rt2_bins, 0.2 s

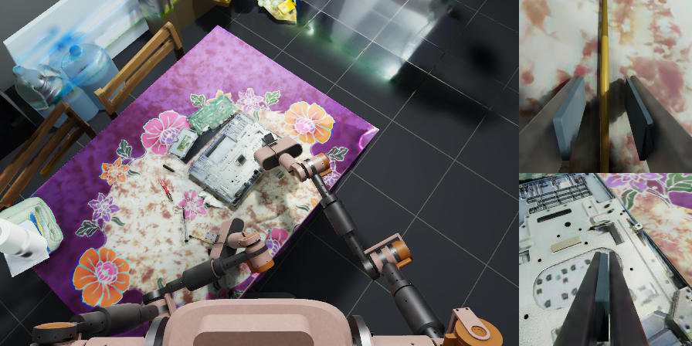R 683 -16 42, 69 35 -64, 46 -89 1, 0. L 328 155 16, 15 46 -88, 95 -32 0, 28. Camera 50 -18 1307, 38 2 -93, -1 -100 -2

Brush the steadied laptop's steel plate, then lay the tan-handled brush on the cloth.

0 128 128 128 128 128 128 255 128 128 128 128 128 128 183
